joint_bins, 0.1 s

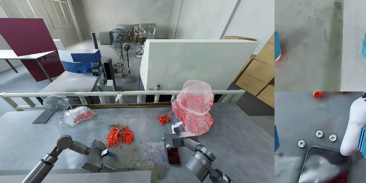R joints 106 -85 45 107 -11 -82 -142, 393 -237 108, 67 9 -74, 14 -99 0, 74. L joints -86 -81 111 -109 -53 87 45, 246 148 37, -11 -74 -66, -93 -17 33, 74. Torso joints 166. Base. Camera 55 -1 727, 80 0 -61, 1 -100 0

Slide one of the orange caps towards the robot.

128 128 128 128 128 128 128 255 128 128 128 122 128 131 123 255 128 128 128 128
